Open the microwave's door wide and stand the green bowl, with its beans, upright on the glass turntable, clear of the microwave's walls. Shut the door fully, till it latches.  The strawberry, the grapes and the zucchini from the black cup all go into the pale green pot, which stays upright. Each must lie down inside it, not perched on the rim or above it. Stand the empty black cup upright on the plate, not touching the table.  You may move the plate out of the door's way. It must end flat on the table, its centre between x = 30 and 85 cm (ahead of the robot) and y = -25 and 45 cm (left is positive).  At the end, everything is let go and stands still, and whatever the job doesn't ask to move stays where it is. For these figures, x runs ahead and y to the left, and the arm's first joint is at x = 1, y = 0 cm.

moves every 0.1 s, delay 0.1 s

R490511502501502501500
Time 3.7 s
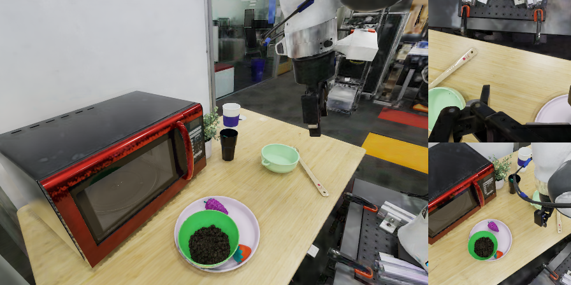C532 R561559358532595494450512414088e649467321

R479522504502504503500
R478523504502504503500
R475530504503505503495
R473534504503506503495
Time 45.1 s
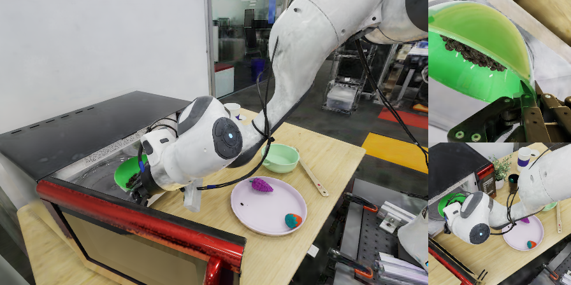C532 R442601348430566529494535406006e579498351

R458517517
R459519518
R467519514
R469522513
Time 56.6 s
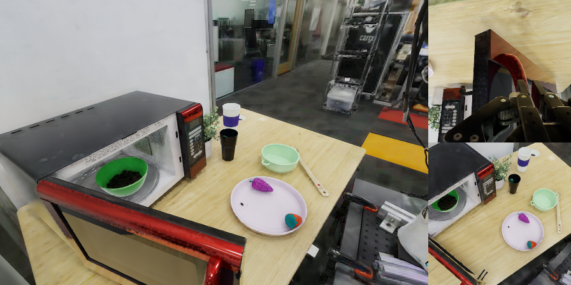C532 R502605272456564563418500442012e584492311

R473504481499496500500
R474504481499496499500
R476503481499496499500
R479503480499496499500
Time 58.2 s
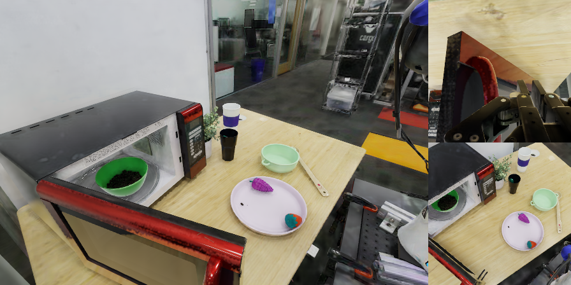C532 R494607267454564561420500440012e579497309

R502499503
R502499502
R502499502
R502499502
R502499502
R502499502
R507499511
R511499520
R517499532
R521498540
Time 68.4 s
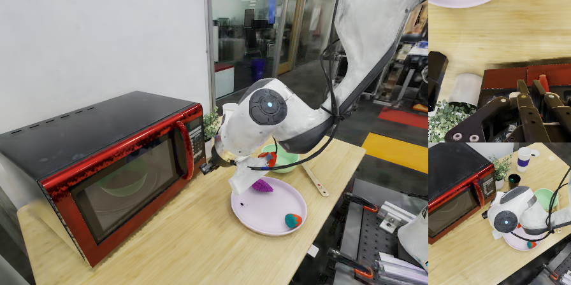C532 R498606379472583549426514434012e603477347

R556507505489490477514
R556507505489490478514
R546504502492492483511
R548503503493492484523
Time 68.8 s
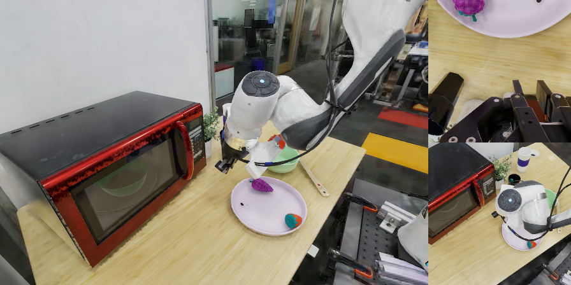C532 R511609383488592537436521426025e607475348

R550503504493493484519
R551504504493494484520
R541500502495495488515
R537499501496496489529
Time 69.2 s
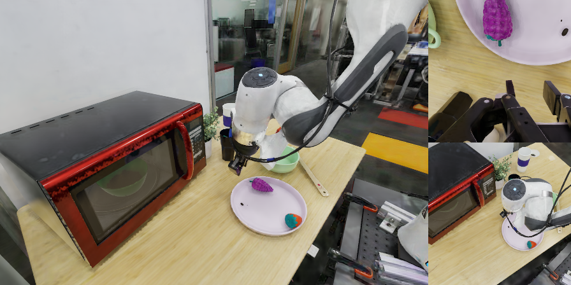C532 R522613386499595530444524421043e610474348

R534499499497496490522
R532498498497497491520
R529497498497497492512
R526496497497498493500
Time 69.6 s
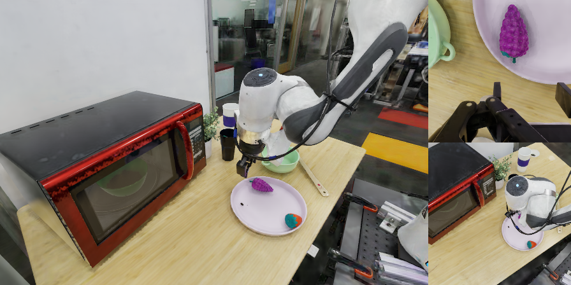C532 R529615388505596527448526419067e611474349

R524496497498498494500
R522495496498498494500
R521495496498498494500
R521495496498498495500
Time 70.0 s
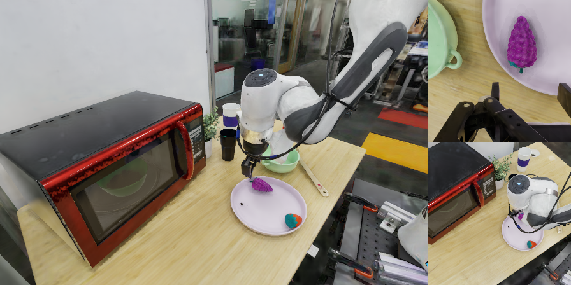C532 R533616389509596526451527417069e611474349

R519495496498499495500
R517494496498499496500
R514493495499499497500
R512493494
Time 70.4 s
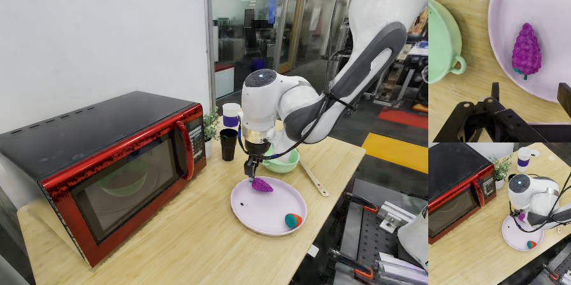C532 R535616390511596525452527416069e611474349

R512493494
R511492494
R511492494
R509492495
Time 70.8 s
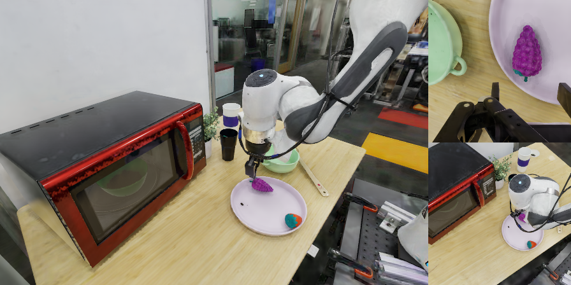C532 R536616389512596524453527416069e612473348

R507494496
R504497498
hold
hold
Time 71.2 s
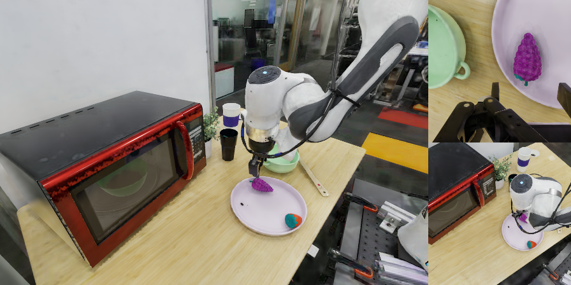C532 R538614388513596525454528416069e614472346

R498502501
R498502500
R497502500
R497502500
R497502500
R497502500
R497502500
R497502500
R498512501498500500500
R499523502497500501500
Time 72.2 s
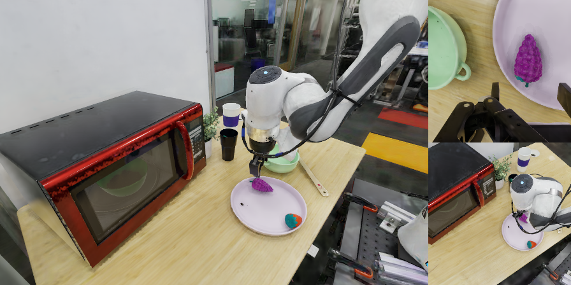C532 R539614388513596525453528416069e614473347

R499534504496500502500
R499540507496500503500
R498540509497500503500
R497530509499500503500
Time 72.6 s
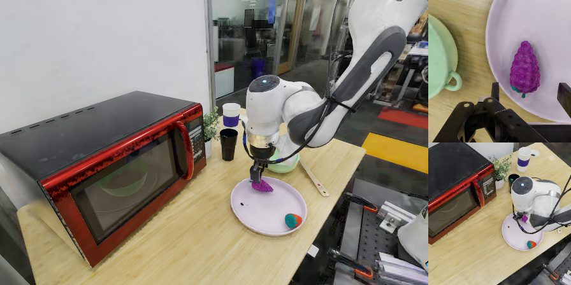C532 R540622388514597520454524415069e611475351

R495525508500501503495
R494520507502501503495
R494518506502501503500
R495516505502500503500
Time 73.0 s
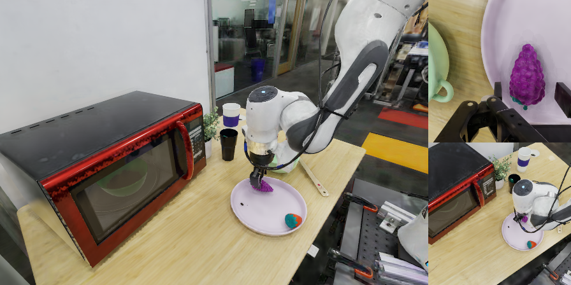C532 R541629389513597518453522414064e607478357

R495514504502500503500
R495513504502500503500
R495512504502501502500
R495513504502501502500
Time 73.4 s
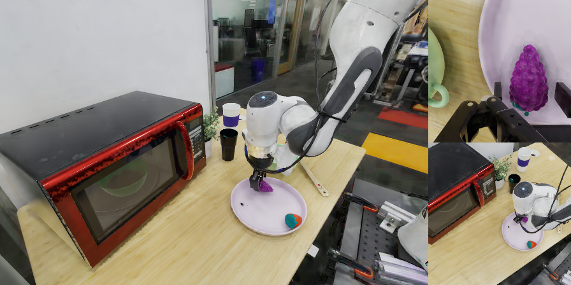C532 R541632390513598518453522414064e606480359

R495512503502500502500
R495509503503500502492
R495506502503500503492
R495504502503500503493
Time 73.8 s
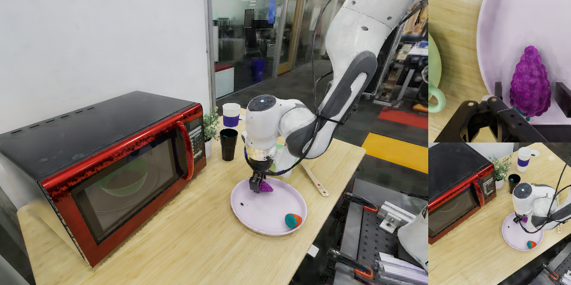C532 R541635390513598518453522414059e604481361

R495503502502500503500
R496502502502501502500
R497502501
R498502501
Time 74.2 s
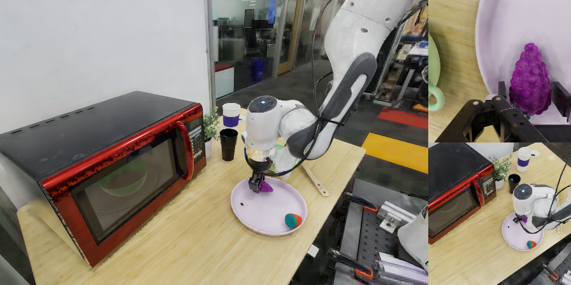C532 R540635391511598519453522415056e604482361

hold
hold
hold
R500499500500500500460
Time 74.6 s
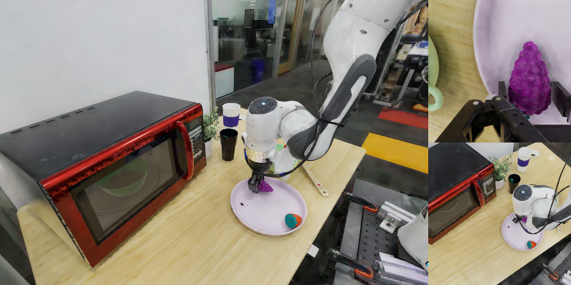C532 R539636391511597519452522415056e603482361

R500499500500499500460
R500499500500499500460
R500500500500499500460
R501500499500500500460
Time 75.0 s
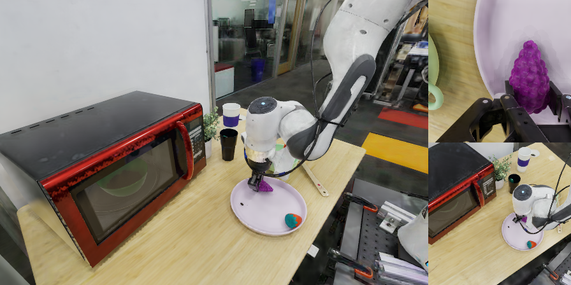C532 R539636391511597520452522415041e603482361

R501500499500500500460
R501500499500500500460
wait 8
R501486499
R501473499
R501450499
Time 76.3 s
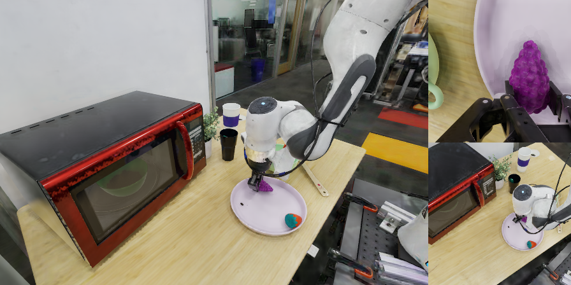C532 R538635391510597520452522415041e605481359

R504429500
R515422507500506499490
R524423512500512499490
R533442516499518500490
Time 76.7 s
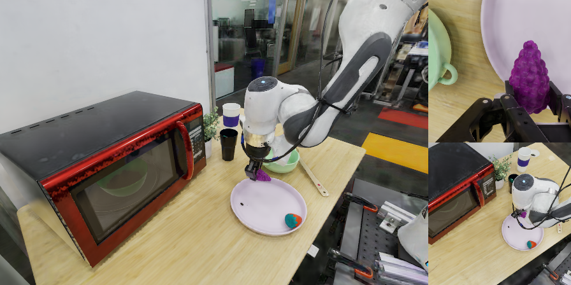C532 R537618392509598519446520418041e612475352

R537460518498522501490
R538478518497525502490
R536488519497526502490
R534493519497528503490
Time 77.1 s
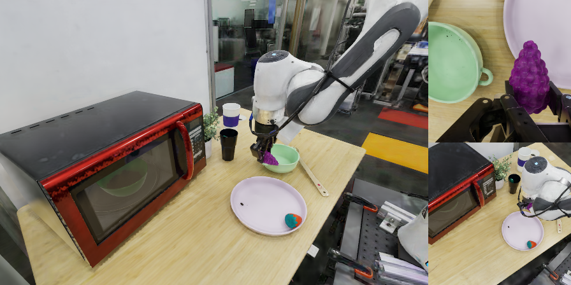C532 R544609399509598516431518430041e619471345

R531495518497529503490
R530495518496529504490
R528496518497529504490
R528496518497529505490
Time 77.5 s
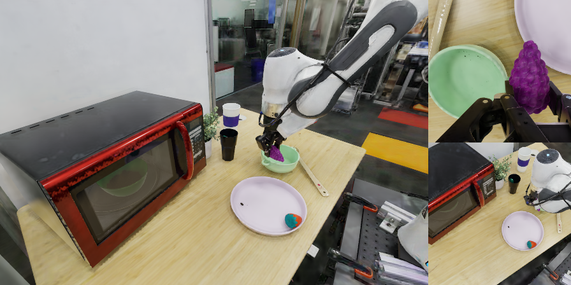C532 R553609407510599511412514455041e621470346

R527496518497529505490
R526496517497529506490
R525497518498529506490
R524497518498529506490
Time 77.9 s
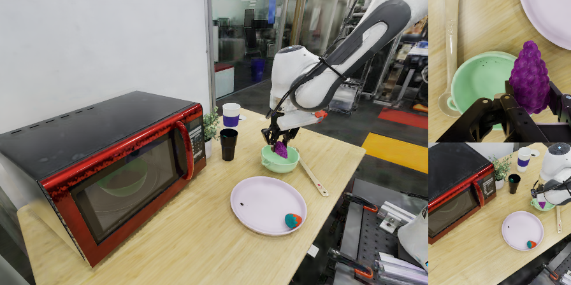C532 R561610414508599506402509482041e623470347

R524497518498529506490
R522497517498528506490
R519498515498525506490
R515498512498521505490
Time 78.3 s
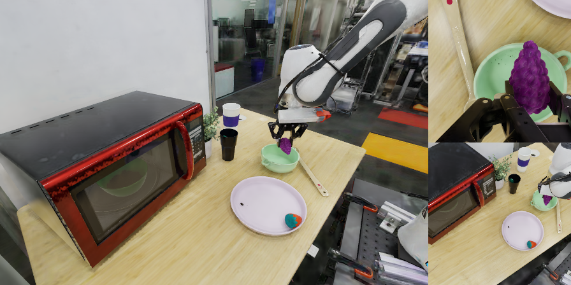C532 R568610420505600504401505509041e624470349

R509498506498514504490
R507498504498512504490
R505499503498511504490
R505499504498511503490
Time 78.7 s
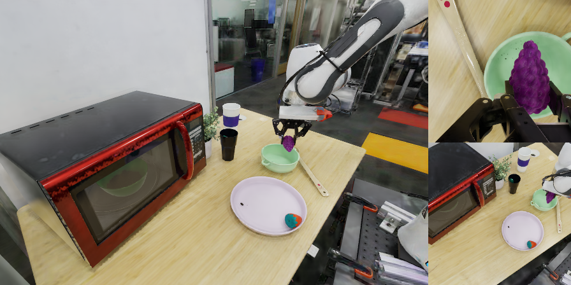C532 R571610423504600502402503520041e625470349

R506499505498510503490
R506499505498510503490
R505500505498510504490
R504500504498508503490
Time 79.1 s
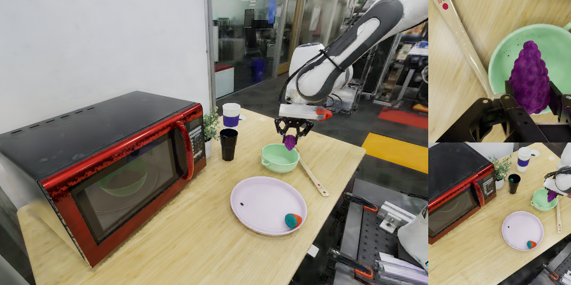C532 R573610425503600502405502530041e625470350

R501500502498506503490
R499500500499504502490
R498500499499502502490
R498500499499502502490
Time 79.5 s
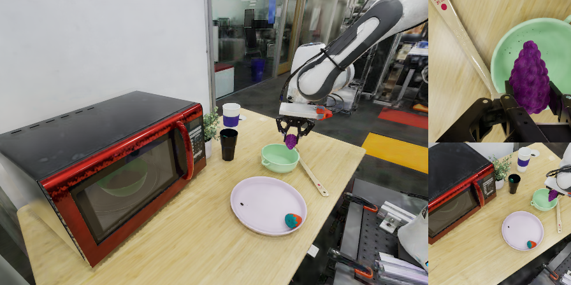C532 R574610426502600502406501534041e626470350

R498500499498501502490
R498500499
hold
hold
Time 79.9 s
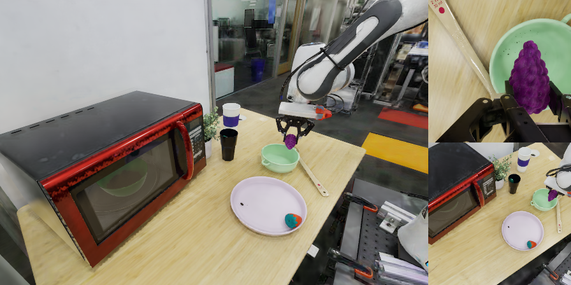C532 R574610426501600501407500536041e626470350

hold
hold
hold
hold
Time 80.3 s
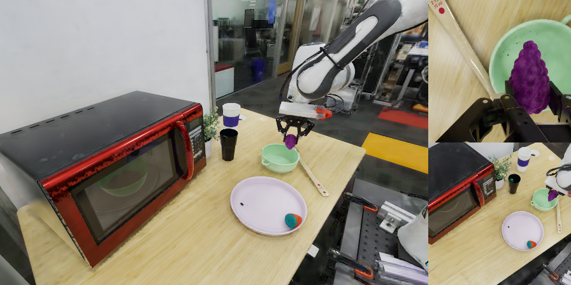C532 R574610425500600500406500535041e626470350

hold
hold
R499503500500506500490
R499507499500512500490
R499511499500519500490
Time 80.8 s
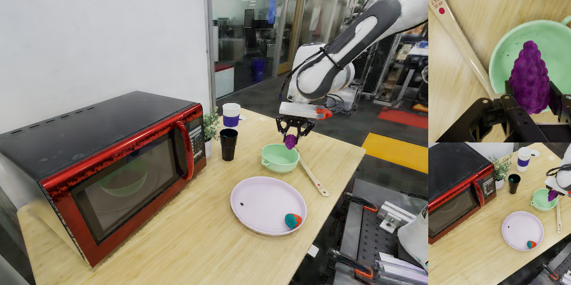C532 R574610425500600500407500536041e626470350

R498515499501524500490
R497517500501527500490
R498518499501528500490
R498522499501528499490
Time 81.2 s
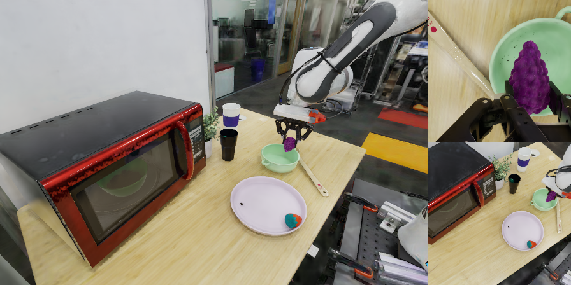C532 R574614425500600499416500555041e625471353

R498526499502528499490
R498531500502521499490
R499533500502514499490
R501532501502508498490
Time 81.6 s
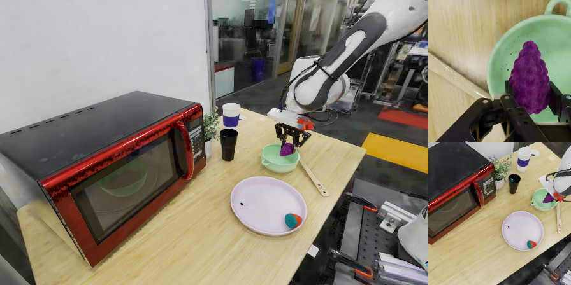C532 R573621424499600498433501574041e622474359

R501528501502505498490
R501521502503503498490
R499517503503502499490
R499513503503502499490
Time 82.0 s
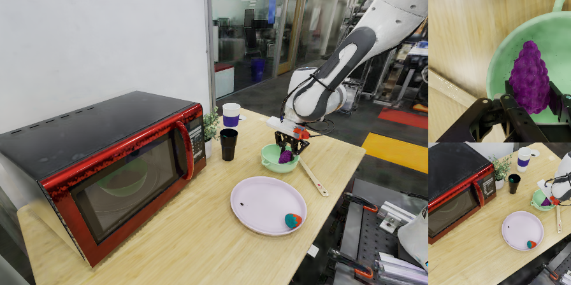C532 R573629424499600498435501576041e620476364

R499511503503501499490
R499511503503501498490
R499511503502501498490
R499511503502501498490
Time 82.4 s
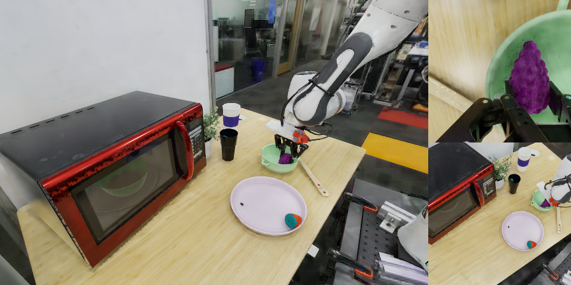C532 R573632423499600498436501576041e619478366

R499508504
R499505504503501499490
R499503504503501499514
R499501503503501499511
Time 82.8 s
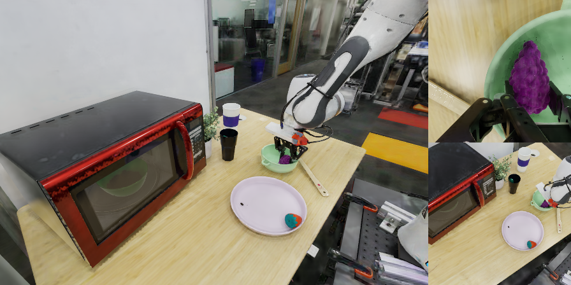C532 R573634424499600498436501577041e618479367

R499501503503501498511
R499501503502501498505
R499501502
hold
